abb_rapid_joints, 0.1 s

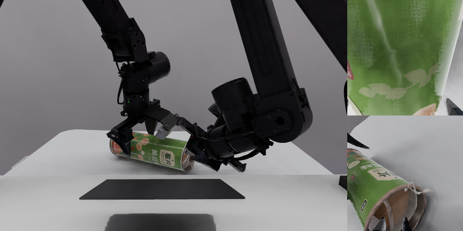R joints 52 125 16 83 15 52, 247 -53 44, 71 51 -49, 11 -76 -64, 16. L joints -39 118 69 -26 -11 82, 329 65 42, 26 -1 -97, -83 51 -23, 88. Camera -319 -10 267, 97 -1 -23, -1 -100 0
T_ROB_R: MoveAbsJ [52.2,125.4,15.6,82.7,15.1,52.1], vmax, fine, tool0;
T_ROB_R: g_MoveTo 15.7;
T_ROB_L: MoveAbsJ [-39.5,118.0,68.7,-26.2,-11.1,82.0], vmax, fine, tool0;
T_ROB_L: g_MoveTo 88.0;

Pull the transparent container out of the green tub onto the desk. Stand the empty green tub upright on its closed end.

T_ROB_R: MoveAbsJ [52.9,123.9,16.1,79.5,16.7,52.7], vmax, fine, tool0;
T_ROB_R: g_MoveTo 6.5;
T_ROB_L: g_MoveTo 78.2;
